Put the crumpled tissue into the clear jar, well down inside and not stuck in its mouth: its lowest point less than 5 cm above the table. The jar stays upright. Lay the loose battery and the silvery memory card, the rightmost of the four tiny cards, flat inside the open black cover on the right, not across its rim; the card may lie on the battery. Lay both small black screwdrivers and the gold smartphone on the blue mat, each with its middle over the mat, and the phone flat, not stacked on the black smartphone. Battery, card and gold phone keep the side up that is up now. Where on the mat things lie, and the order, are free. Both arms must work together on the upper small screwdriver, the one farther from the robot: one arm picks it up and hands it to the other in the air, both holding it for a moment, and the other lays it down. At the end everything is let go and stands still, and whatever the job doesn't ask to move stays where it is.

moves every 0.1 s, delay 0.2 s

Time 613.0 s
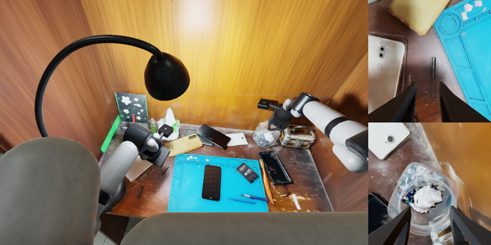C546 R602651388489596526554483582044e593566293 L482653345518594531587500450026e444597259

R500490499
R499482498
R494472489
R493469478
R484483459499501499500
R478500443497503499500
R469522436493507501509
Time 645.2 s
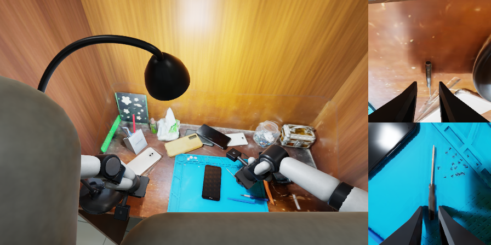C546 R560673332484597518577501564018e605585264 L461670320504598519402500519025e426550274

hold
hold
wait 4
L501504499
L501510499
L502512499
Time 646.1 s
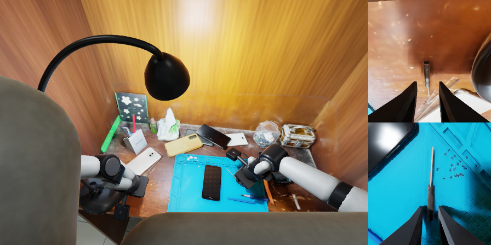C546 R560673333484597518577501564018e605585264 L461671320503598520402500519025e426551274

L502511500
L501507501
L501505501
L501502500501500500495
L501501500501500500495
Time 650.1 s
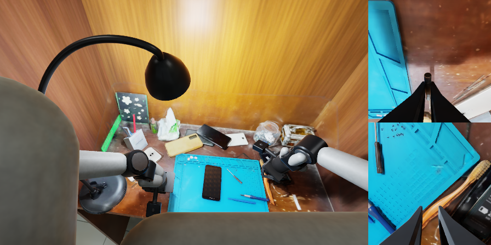C546 R589664335482597517577503564018e617570262 L489666322498598521400497506006e432557279

R515497503 L571498501499493498500
R505498502 L570499501500493498500
R501498502 L568499501500493498500
R501498502 L570498500499493498500
R501497502 L570500501499493499500
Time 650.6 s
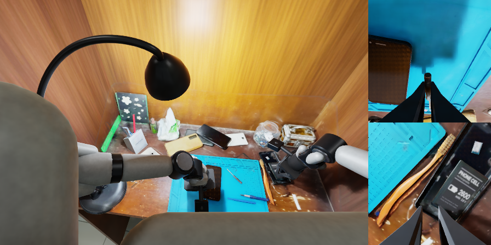C546 R597663336484597517577502564018e620565261 L522666324497598522400498493006e449572286

R501498502 L570503501499493499500
R501498501 L551513500499495498500
L532521500500498498500
L511521501
L502514500
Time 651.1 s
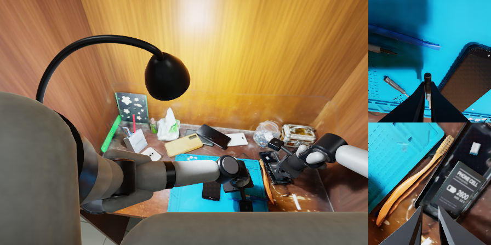C546 R597663337484597518577501564018e620565261 L550671324496598520401500484006e470583288

L502504502500500499514
L502499503500500499513
L502499502501500499509
L502499502
L502499502
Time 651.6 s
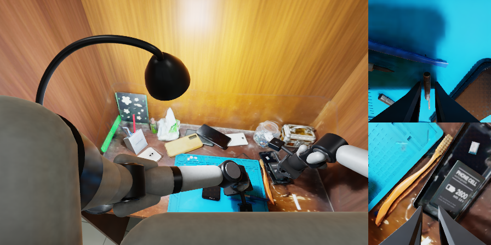C546 R597663337484597518577501564018e620565261 L549675324495598519402498482016e474585287

L502499502
L501499502
L501499502
L502499502
L502499503
L502499503
L501499502
hold
L501499502
L501499502
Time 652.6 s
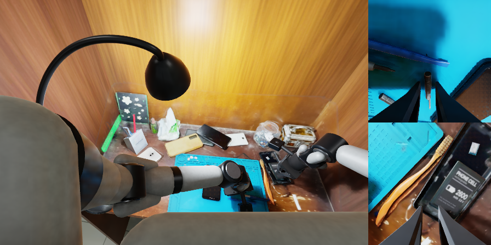C546 R597662337484597518577501564018e620565261 L549675324495598520402499482017e474585287

hold
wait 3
L498488501
L497477501500499500500
L478470506499486499509
L458471510497474499509
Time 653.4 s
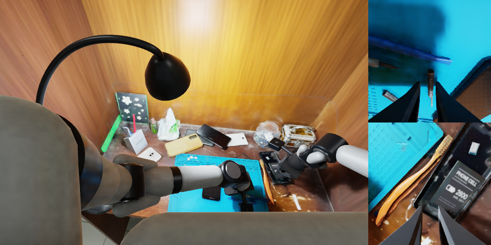C546 R597662337484597518577501564018e620565261 L550673324496598521402500482018e472585287

L437485513496465499515
L430495513496461499510
L429500511496460498515
L432502506496460497510
L434502507497460496516
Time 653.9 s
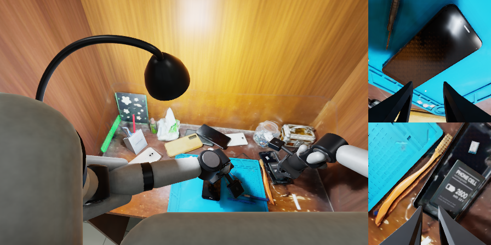C546 R597662337484597518577501564018e620565261 L527662332492598516424504435036e456583283

L435501508498460496511
L436501508499460496515
L438501507499460495510
L439501508500461495515
L438501508501461496511
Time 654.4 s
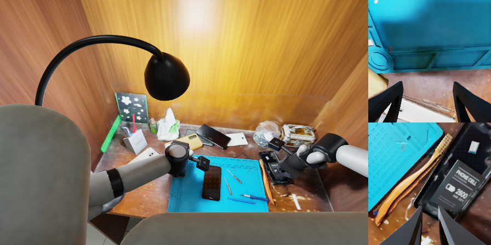C546 R597662337484597518577501564018e620565261 L494662338491599508487507401059e443584274

L439502507501460496516
L441502508502460496511
L446509507502464497514
L451516506501467497509
L477524500500480497505
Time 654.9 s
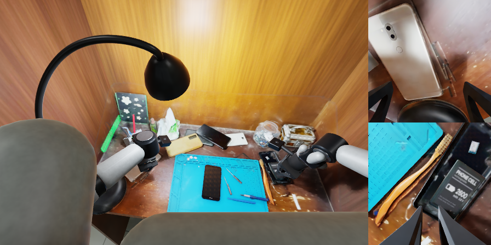C546 R597662337484597518577501564018e620565261 L461661346492599508555511417083e439588267

L498525498500493497500
L510517497499500497500
L507507499
L503500501
L503498503
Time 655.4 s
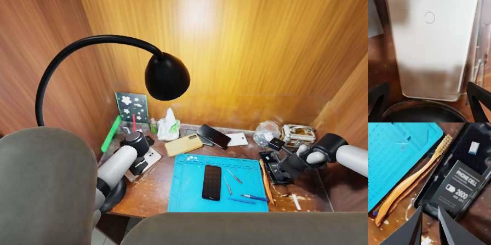C546 R597662337484597518577501564018e620565261 L450670345492599506574510434089e444594266

L503497503
L503498503
L503498502
L502498501
hold
hold
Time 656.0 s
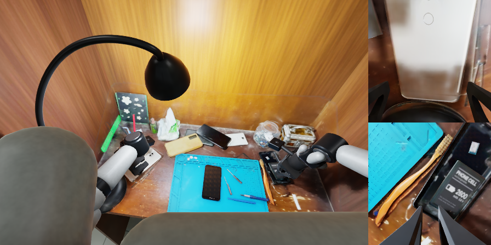C546 R597662337484597518577501564018e620565261 L451670346493600506574510433089e445594266

L502503502
L503506503
L503509503
L501510501
L498507502
L497504502
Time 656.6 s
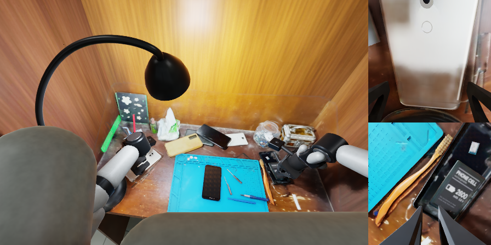C546 R597662337484597518577501564018e620565261 L452672347493600506574510433089e446594267

L497503501497499497500
L498505500495499494500
L499505498495500495500
L499504498496500497500
L500504497497500498500
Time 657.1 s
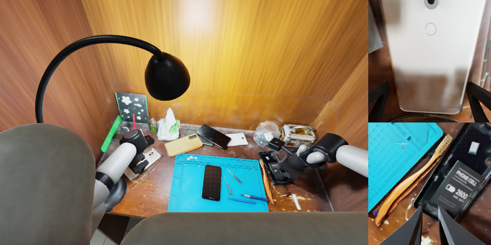C546 R597662337484597518577501564018e620565261 L450674349498600503574504433089e447593269

L501504496
L501503497499500499460
L501503497499500500460
L499503496499500500460
L498503497499500501460
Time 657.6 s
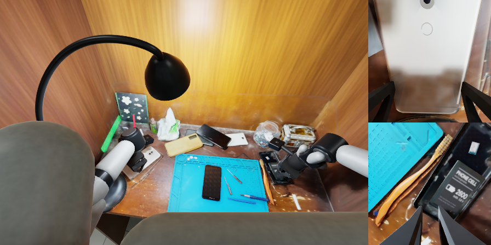C546 R597662337484597518577501564018e620565261 L451674349500600501574500433066e447593271

L498503497499500501461
L498502497500500500476
L500500500
L500500500
hold
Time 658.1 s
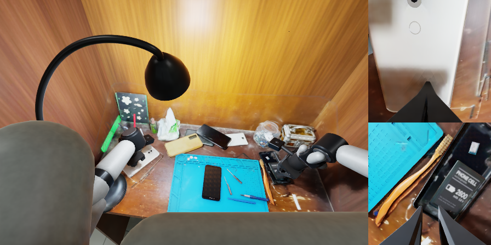C546 R597662337484597518577501564018e620565261 L451674349501600501574500433000e447592271

hold
L499496500499500500514
L498491500499500499509
L497491501498501498530
L495491503498501498522
L496492505498502497540
L495495504497502497528
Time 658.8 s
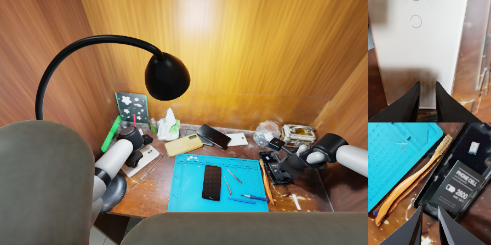C546 R597662337484597518577501564018e620565261 L450672350502600499574498433030e446591272

L494496503497501497539
L495494504497501497525
L497494504498501498523
L496495504499501499511
L499497502500501499507
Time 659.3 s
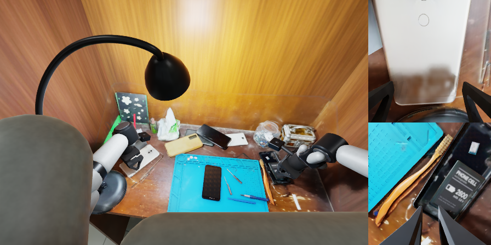C546 R597662337484597518577501564018e620565261 L448671350506600494572491431081e445588274

L500498500
L500498500
L500498501
L501498501
L501498500
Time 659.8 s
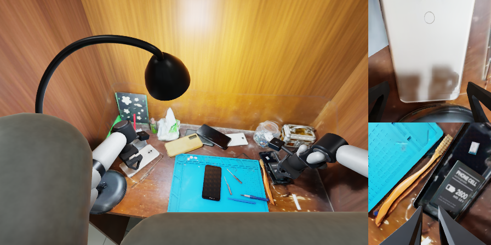C546 R597662337484597518577501564018e620565261 L447671351507600494571491431089e444587275

hold
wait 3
L500503500
L499508499500499500500
L499510500
L501510500
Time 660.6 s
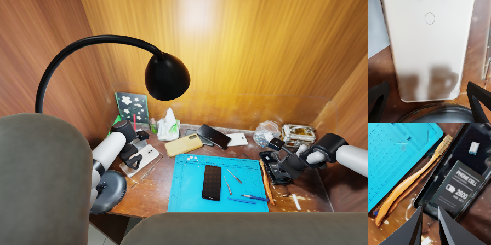C546 R597662337484597518577501564018e620565261 L447671351507600494571491431089e444588275

L506507497
L506503495
L504504495502500503500
L502505497505500506500
L500506496504500506500
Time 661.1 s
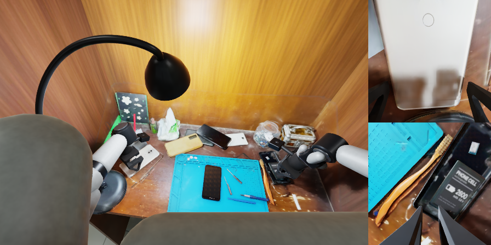C546 R597662337484597518577501564018e620565261 L448673351507600495572492431089e446589274

L500506495503500505500
L498505496501500503500
L499504496
L499502497
L500502498
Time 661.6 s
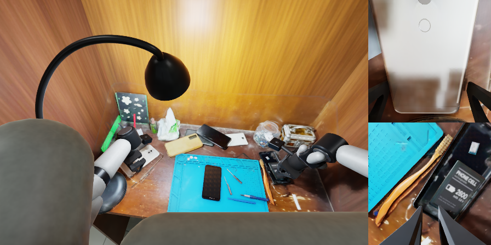C546 R597662337484597518577501564018e620565261 L449674351502600501572499431089e446591272

L499502498
L500502498
L499502498
L499502498
hold
hold
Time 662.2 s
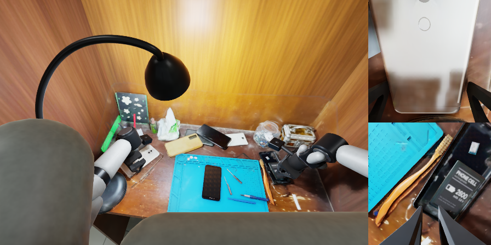C546 R597662337484597518577501564018e620565261 L449675350501600500572499431089e446591272

hold
L500498501
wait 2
L500499501
L500500501
L500500501500500500460
L499500500500500500460
L499500500500499500460
L499499500500499500460
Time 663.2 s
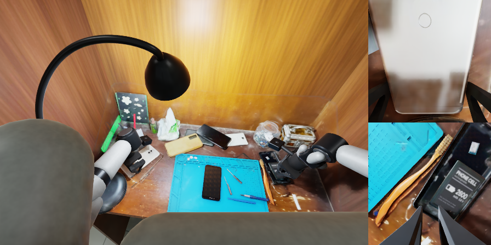C546 R597662337484597518577501564018e620565261 L448675350501600500572499431086e446591272

L500500500500500500460
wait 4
L502490498
L503481497
L513471497500512499490
L519466497501523500490
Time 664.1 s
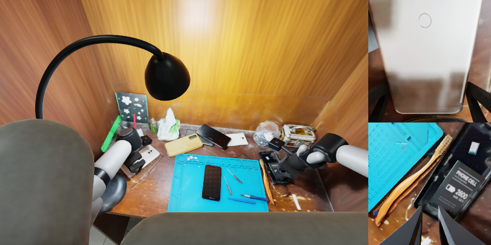C546 R597662337484597518577501564018e620565261 L449674349500600500572500431086e445591271

L527474498501534500490
L529484500501540500490
L529492498500543500490
L529493499500543500490
L529492501501543500490
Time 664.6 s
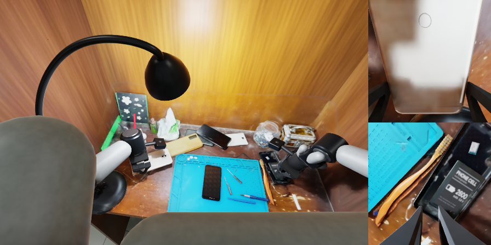C546 R597662337484597518577501564018e620565261 L464666345501600499522499402086e436583270

L530493502501543501490
L529495500501543501490
L530495500501542501490
L533494500501543500490
L536493502501543499490
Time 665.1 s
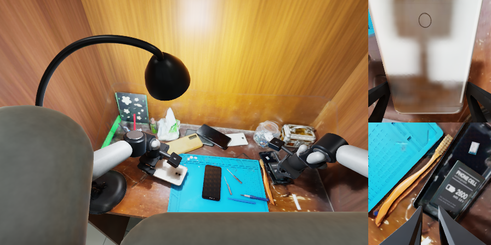C546 R597662337484597518577501564018e620565261 L477666343500600498454499411086e434577273

L536494502501543499490
L537494502502543500490
L539496500502543500490
L540498500501543499490
L530509501501532499490
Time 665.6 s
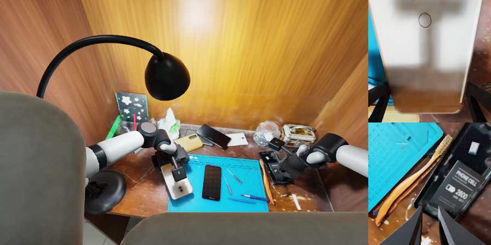C546 R597662337484597518577501564018e620565261 L493666341499600499406499467086e442574283

L522518503501522499490
L512518501501511500490
L507512499500504500490
L505503501500500499514
L503500502500500500505
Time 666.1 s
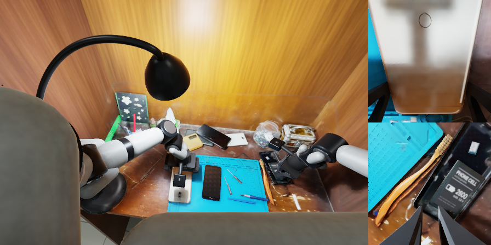C546 R597662337484597518577501564018e620565261 L503674341499600500400500509086e455576290

L502498502501500500505
L502498501
hold
L501498501
L501498501
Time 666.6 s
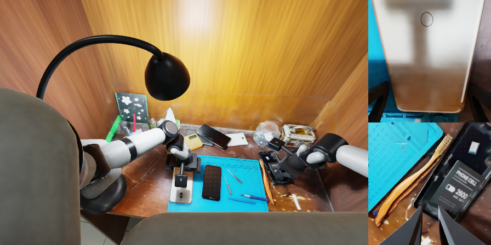C546 R597662337484597518577501564018e620565261 L504674342500600500400500509089e456577290

hold
hold
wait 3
L499492500
L498483500
L498469499
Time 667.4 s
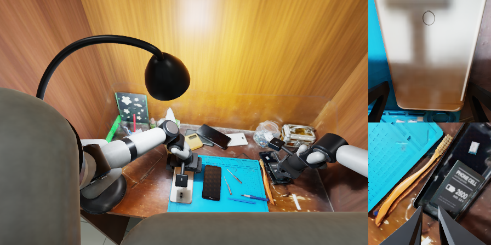C546 R597662337484597518577501564018e620565261 L504673342499600501400499509089e455575290

L497458502
L497461505
L496471504
L496487501
L498496499
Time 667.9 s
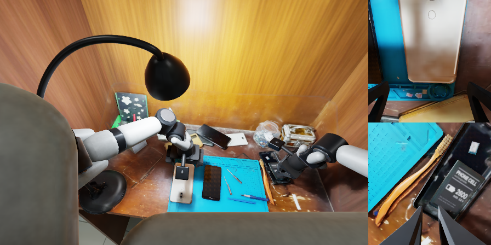C546 R597662337484597518577501564018e620565261 L505658342500600501400500509089e449570290

L498499500
L498499500
L498499500
L498499500
L498499500
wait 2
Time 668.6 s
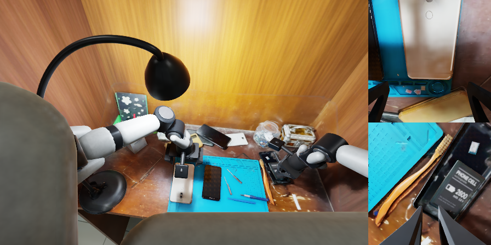C546 R597662337484597518577501564018e620565261 L504657341500600501400500509089e447569290

hold
hold
hold
hold
hold
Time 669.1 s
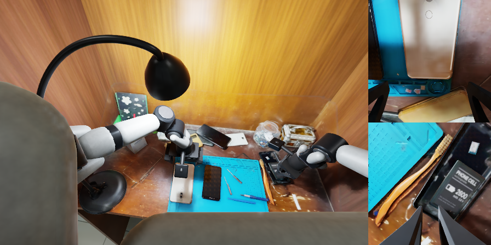C546 R597662337484597518577501564018e620565261 L504656342500600501400500509089e447569290

hold
hold
hold
hold
hold
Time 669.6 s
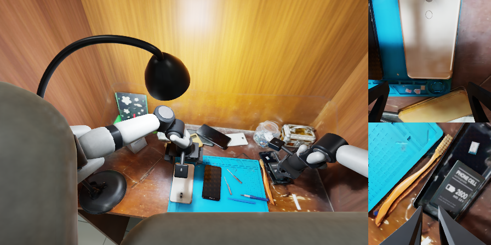C546 R597662337484597518577501564018e620565261 L504656342500600501400500509089e447569290

hold
hold
hold
hold
hold
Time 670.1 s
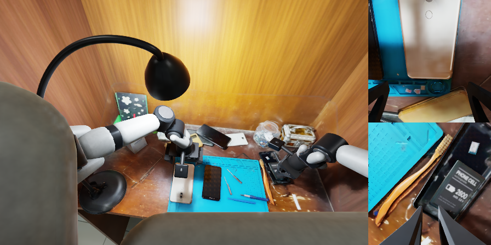C546 R597662337484597518577501564018e620565261 L504656342500600501400500509089e447569290

done
